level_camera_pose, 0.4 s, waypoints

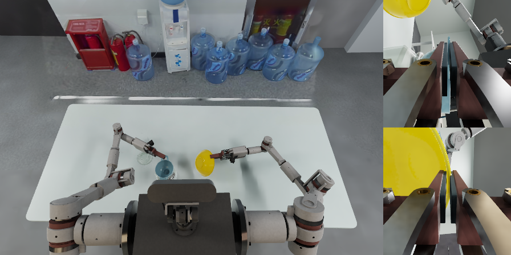R 110 1147 521, -97 -11 -21, 11 -99 3, 3. L -167 1143 523, 86 -11 -50, -15 -99 -4, 2. Camera 1305, 0 85 53, 100 1 0
R527787380403489479511401503003 L458786381586489450485401496002

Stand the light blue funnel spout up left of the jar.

R528794381403488479512401503000 L458786381586489450485401496000
